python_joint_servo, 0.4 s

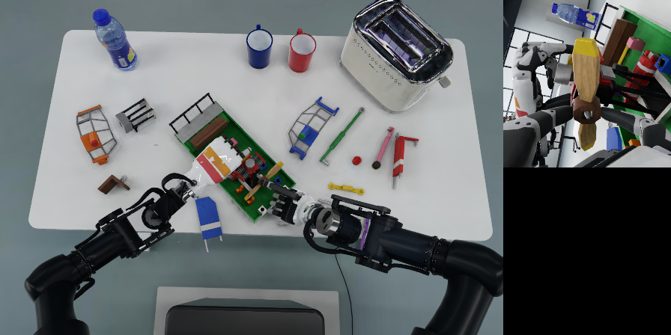R joints 78 -28 -15 94 73 -28 5, 423 -32 108, 52 85 -13, 17 -25 -95, 23, tips -8 109 204, -9 156 207, -16 119 145, -37 123 145, -55 128 144. L joints -45 19 -15 -69 136 32 10, 481 29 112, 45 -43 -78, 53 -58 62, 44, tips -16 113 185, -12 183 187, 1 134 131, 21 141 129, 39 150 128. Camera 182 -12 1023, 29 1 -96, 4 -100 0
right.servo_j([1.354, -0.482, -0.255, 1.644, 1.269, -0.492, 0.091])
right.gripper.move(0.023)
right.move_thumb(-0.008, 0.109, 0.204)
right.move_index(-0.009, 0.156, 0.207)
right.move_middle(-0.016, 0.119, 0.145)
right.move_ring(-0.037, 0.123, 0.145)
right.move_little(-0.055, 0.128, 0.144)
left.servo_j([-0.792, 0.333, -0.259, -1.198, 2.377, 0.552, 0.171])
left.gripper.move(0.044)
left.move_thumb(-0.016, 0.113, 0.185)
left.move_index(-0.012, 0.183, 0.187)
left.move_middle(0.001, 0.134, 0.131)
left.move_ring(0.021, 0.141, 0.129)
left.move_little(0.039, 0.150, 0.128)

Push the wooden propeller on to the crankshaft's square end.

right.servo_j([1.356, -0.496, -0.258, 1.652, 1.268, -0.490, 0.079])
right.gripper.move(0.000)
left.servo_j([-0.791, 0.332, -0.258, -1.193, 2.376, 0.561, 0.162])
left.gripper.move(0.000)
left.move_thumb(-0.016, 0.112, 0.186)
